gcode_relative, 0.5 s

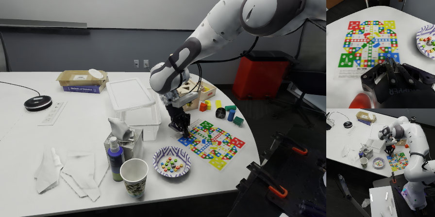R 525 -13 23, -61 -1 -80, 0 100 -2, 11. Camera 167 515 590, 58 -59 -56, -70 -72 4

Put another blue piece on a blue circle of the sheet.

G91 G1 X0.0 Y-0.3 Z0.3 A0.0 B0.0 C0.0 S0.0
